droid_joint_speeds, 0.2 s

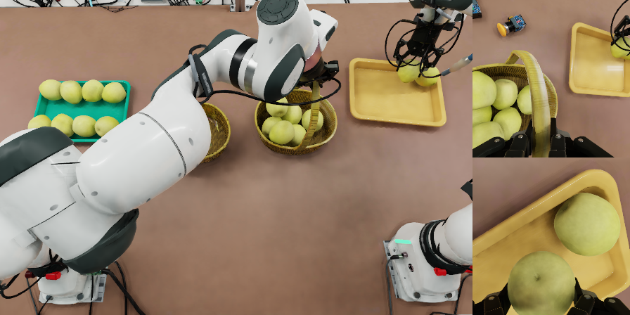R joints 0 45 -9 -81 5 98 28, 589 -591 72, -45 3 -89, -54 -80 25, 70. L joints 82 -45 -128 -80 -50 132 -37, 405 -192 272, 19 -42 -89, -4 -91 42, 21. Camera -53 20 938, 35 1 -94, -1 -100 -1

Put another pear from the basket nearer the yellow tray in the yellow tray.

[0.01, -0.01, 0.00, -0.02, 0.00, 0.02, 0.01, 0.66, 0.00, 0.00, 0.00, 0.00, 0.00, 0.00, 0.00, 1.00]
